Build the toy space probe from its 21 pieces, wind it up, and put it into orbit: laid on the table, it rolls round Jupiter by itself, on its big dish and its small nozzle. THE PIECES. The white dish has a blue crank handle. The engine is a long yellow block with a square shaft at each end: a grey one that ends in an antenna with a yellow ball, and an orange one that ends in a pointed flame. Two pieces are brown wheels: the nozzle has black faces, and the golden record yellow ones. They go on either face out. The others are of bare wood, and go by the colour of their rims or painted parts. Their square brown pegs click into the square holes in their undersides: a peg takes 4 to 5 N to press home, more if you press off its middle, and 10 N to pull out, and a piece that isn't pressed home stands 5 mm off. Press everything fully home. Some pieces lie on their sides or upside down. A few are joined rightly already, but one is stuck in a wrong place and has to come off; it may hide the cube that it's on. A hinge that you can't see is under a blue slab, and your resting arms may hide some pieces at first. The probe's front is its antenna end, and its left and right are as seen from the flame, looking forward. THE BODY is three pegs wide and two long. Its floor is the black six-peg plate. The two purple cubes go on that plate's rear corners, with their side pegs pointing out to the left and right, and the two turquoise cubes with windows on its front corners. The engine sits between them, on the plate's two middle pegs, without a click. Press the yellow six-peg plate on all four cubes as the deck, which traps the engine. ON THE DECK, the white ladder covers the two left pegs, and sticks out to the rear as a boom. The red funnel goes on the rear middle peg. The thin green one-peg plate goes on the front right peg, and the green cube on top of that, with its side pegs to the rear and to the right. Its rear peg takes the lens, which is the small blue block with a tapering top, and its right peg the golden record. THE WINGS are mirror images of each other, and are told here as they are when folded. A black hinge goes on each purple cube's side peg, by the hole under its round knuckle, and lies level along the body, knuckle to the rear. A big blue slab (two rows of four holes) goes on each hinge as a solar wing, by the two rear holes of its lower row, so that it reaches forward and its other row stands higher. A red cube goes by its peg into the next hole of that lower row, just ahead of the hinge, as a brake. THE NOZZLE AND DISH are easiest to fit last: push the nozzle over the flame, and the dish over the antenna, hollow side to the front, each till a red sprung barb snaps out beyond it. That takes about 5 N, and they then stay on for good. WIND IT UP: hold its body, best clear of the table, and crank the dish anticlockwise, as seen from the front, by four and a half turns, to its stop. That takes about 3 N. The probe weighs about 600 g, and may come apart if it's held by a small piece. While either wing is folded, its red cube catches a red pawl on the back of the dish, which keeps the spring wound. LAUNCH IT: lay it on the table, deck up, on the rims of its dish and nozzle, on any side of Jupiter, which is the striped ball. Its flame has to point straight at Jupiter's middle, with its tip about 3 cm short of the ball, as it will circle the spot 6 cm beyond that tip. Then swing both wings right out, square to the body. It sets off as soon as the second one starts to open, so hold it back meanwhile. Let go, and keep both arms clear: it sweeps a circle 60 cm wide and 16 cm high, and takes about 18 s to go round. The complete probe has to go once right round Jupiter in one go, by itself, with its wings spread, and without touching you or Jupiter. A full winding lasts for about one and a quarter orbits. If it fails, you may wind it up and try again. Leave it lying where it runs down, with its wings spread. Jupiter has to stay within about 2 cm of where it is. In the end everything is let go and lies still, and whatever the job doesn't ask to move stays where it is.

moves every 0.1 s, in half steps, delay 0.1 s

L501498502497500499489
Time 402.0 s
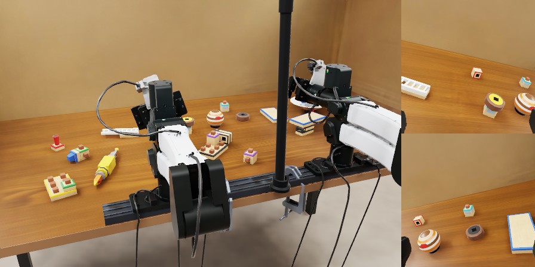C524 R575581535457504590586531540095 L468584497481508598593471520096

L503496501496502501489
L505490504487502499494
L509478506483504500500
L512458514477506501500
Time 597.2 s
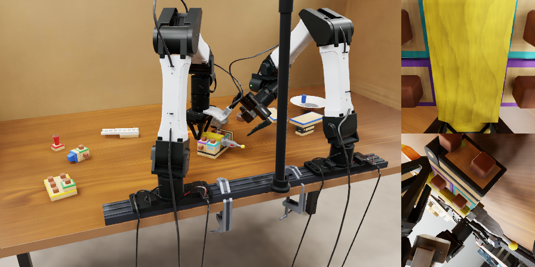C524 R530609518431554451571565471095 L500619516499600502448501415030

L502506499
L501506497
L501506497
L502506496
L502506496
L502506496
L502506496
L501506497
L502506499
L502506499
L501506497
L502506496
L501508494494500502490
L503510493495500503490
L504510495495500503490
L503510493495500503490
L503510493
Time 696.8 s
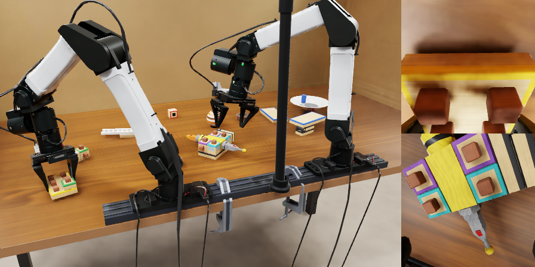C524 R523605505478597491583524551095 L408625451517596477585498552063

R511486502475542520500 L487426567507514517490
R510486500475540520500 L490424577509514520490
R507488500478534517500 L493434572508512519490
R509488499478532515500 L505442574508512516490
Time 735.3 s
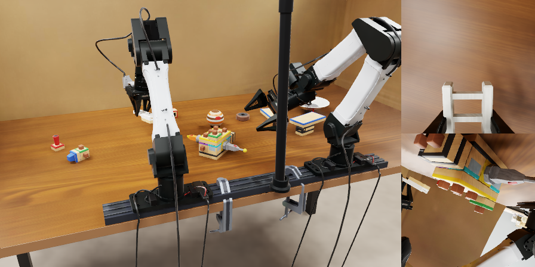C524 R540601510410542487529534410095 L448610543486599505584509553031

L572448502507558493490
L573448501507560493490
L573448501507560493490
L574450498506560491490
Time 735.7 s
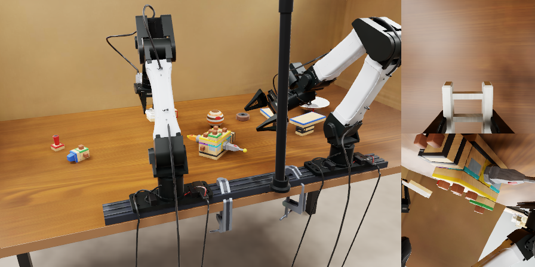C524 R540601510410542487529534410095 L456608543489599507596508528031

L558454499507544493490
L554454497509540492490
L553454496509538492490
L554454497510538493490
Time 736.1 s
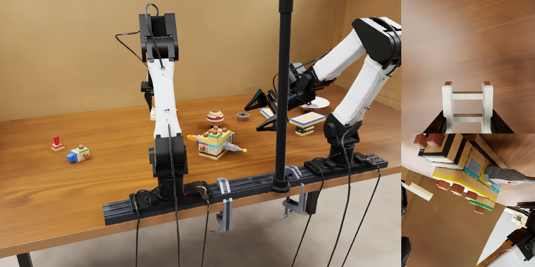C524 R540601510410542487529534410095 L461607542492599507599507509031

L549454501510530493490
L543456500510526493490
L540458499510524493490
L544458497510524493490
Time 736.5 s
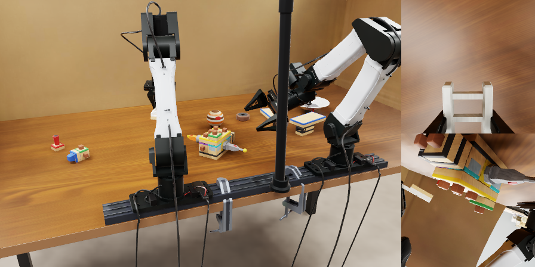C524 R540601510410542487529534410095 L464606542494600507600506493031

L547456497509524492490
L547456497509526492490
L542456501510520493490
L536458500510514493490
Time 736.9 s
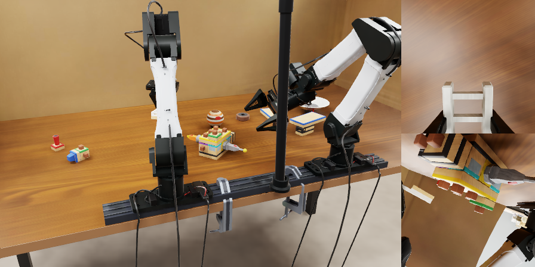C524 R540601510410542487529534410095 L467605541496600507599505484031

L532458500510510493490
L529460500510508493490
L529460500510506493490
L528460498510506493490
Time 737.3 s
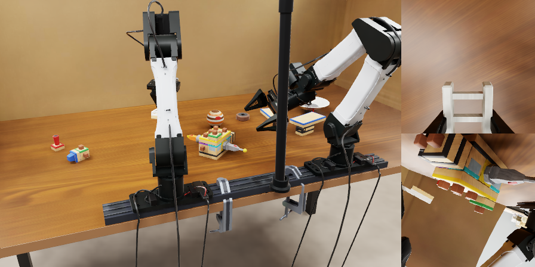C524 R540601510410542487529534410095 L468605541496600508598505481031

L527460501510504493490
L527460501510504493490
L527460501510504493490
L528460503510504493490
L528460503510504493490
L528460503510504493490
L528460503510504493490
L528460503510504493490
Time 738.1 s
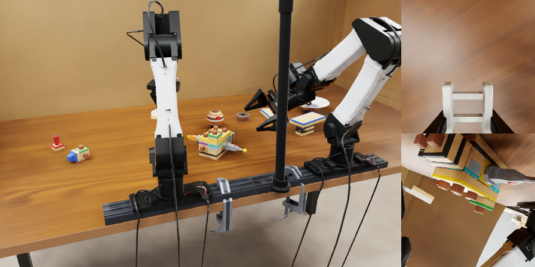C524 R540601510410542487529534410095 L468605541496600508598505480031

L523464501510504493490
L514476503507502496490
L506490501
hold
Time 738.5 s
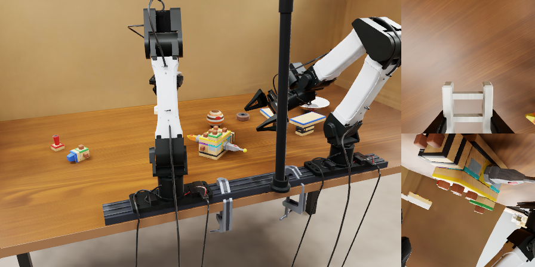C524 R540601510410542487529534410095 L471600541499599512598504479031

L518496498501516497490
L532494493501532497490
L545492488501546497490
L549492483499552498490
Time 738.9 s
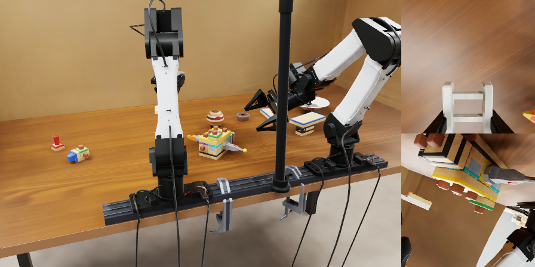C524 R540601510410542487529534410095 L474600541501599512596503471031

L547492480499554498490
L544496480501556497490
L543496478501556497490
L544496480501556497490
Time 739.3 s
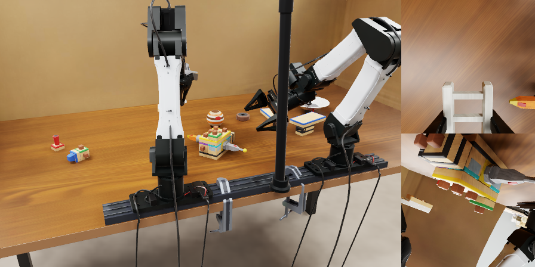C524 R540601510410542487529534410095 L481598539504599511586502450031

L544496480501556497490
L545496477501556497490
L544498475502556496490
L544498475502556496490
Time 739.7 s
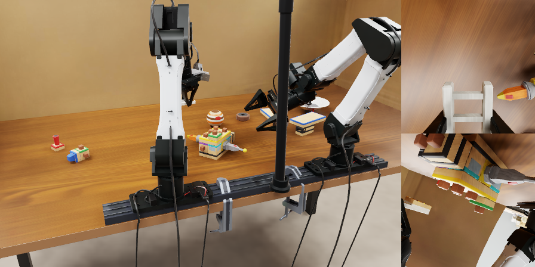C524 R540601510410542487529534410095 L488597536508599510569502428031

L544498475502556496490
L544498475502556496490
L542500474502556496490
L541500472503556493490
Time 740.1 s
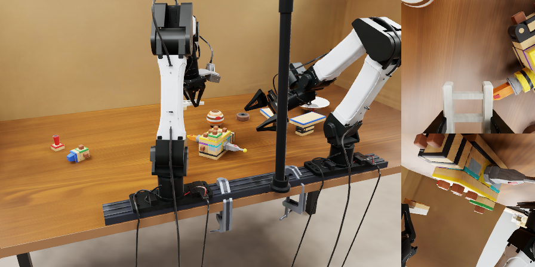C524 R540601510410542487529534410095 L495596533512599509544502410031

L540500470503556493490
L539500469503556493490
L541502467503558493490
L541504467503558493490
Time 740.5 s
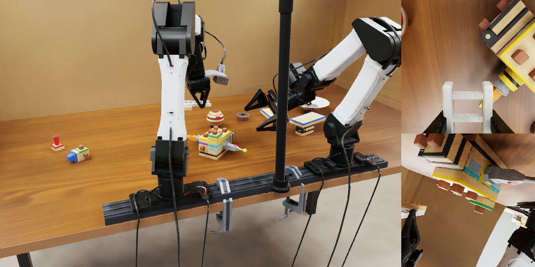C524 R540601510410542487529534410095 L501596529517598506518503402031

L540504466503556493490
L539506464503556493490
L539506464503556493490
L539508464502556492490
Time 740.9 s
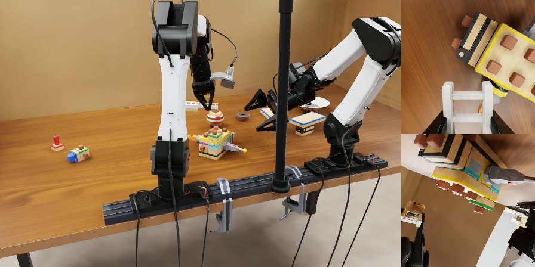C524 R540601510410542487529534410095 L508596524520598503490505401031

L536512464500554493490
L531514464500550493490
L522512473498538494490
L517514479498530494490
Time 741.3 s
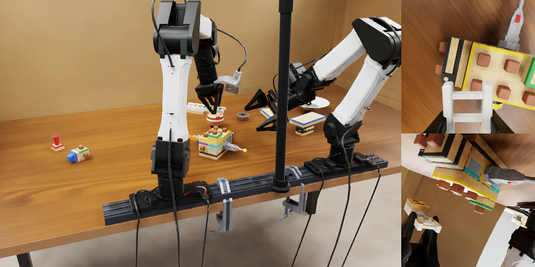C524 R540601510410542487529534410095 L513598519522597498465506406031

L515516483497524495490
L514518481497522495490
L513516487497518495490
L511518488495514496490
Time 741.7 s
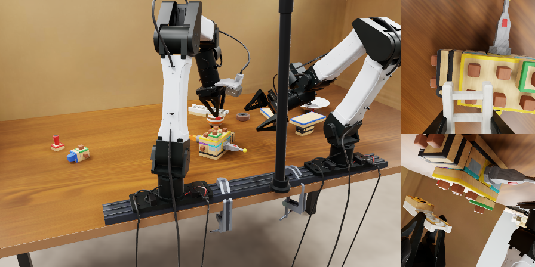C524 R540601510410542487529534410095 L514599517523597495456506411031

L512520492495512496490
L509522492493510497490
L507524493493506497490
L507526496492504498490
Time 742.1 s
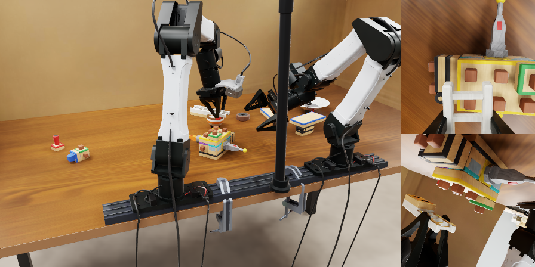C524 R540601510410542487529534410095 L515600516524597494450507414031

L507526496492504498490
L505524497493504500490
L505524497493502500490
L505524497493502500490
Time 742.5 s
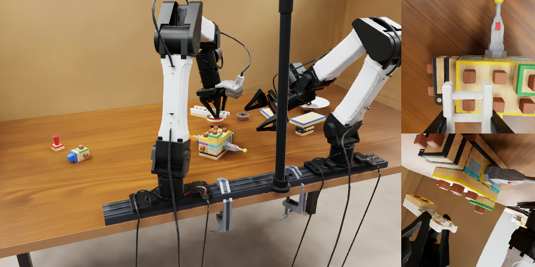C524 R540601510410542487529534410095 L515600515524597493449507414031

L505524497493502500490
L505524497493502500490
L503524498493502500490
L502524496492500498490
L502524496492500498490
L502524496493500500490
L502524496493500500490
L503524498493500500490
L503522498493500500490
L503522498493500500490
L503526498493502500490
L506530498493502497490
L506536498493502497490
L508540497493502497490
L508536497492502498490
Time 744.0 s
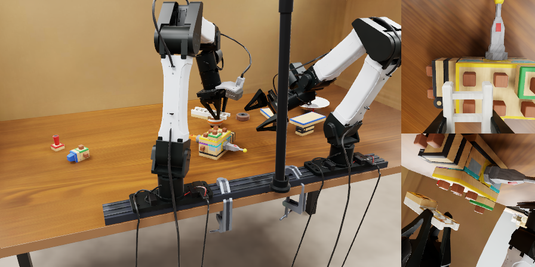C524 R540601510410542487529534410095 L516601515524597493449507414031

L507534496492504498490
L508534497492504498490
L508532497492504498490
L507530496492502498490
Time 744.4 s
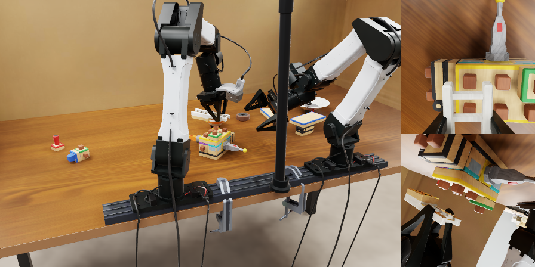C524 R540601510410542487529534410095 L516602515524597493448507415031

L507528496492502498490
L507526496492502498490
L506526498492502498490
L506526498492502498490
L505526497492502498490
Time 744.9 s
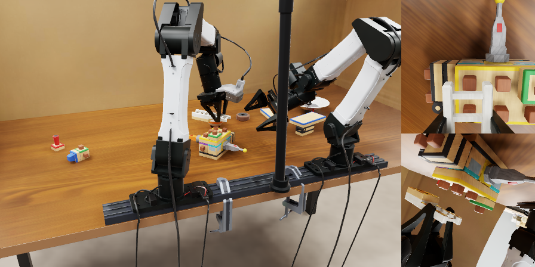C524 R540601510410542487529534410095 L516603515524597493448507415031

L506524498494502499490
L506524498494500499490
L505524497494500499490
L504522495492500498490
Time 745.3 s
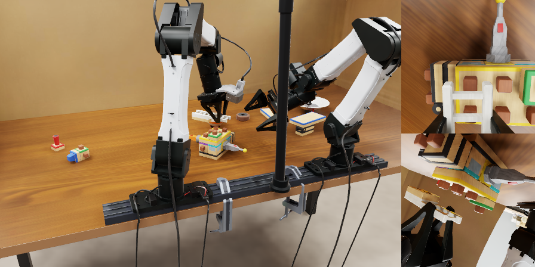C524 R540601510410542487529534410095 L516603515525597493447507415031

L505522497492500498490
L505520497494500499490
L504520499494500499490
L503520498493500500490
L503520498494500499490
L504520499494500499490
L503520498493500500490
L503520498493500500490
L504520499494500499490
L504520499
L503520498494500499490
L507526496492502498490
L508532494489502498490
L508536494487502499490
L508534494489502498490
L507528496490502500490
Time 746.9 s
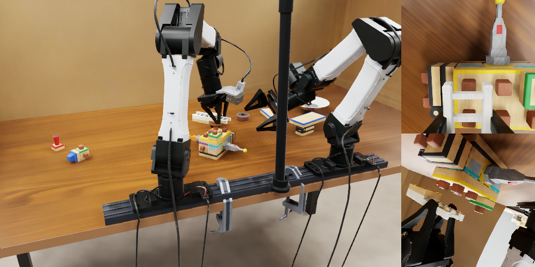C524 R540601510410542487529534410095 L517605515525596491447505415031

L503516498494500499490
L503508501499500498490
L501508502
L502510499
L502510499
L502510499
L502508499
L502508499
L502508499
L502508499
L503508501
L503508501
L503508501
L503508501
L503508501
L502508499
L502510499
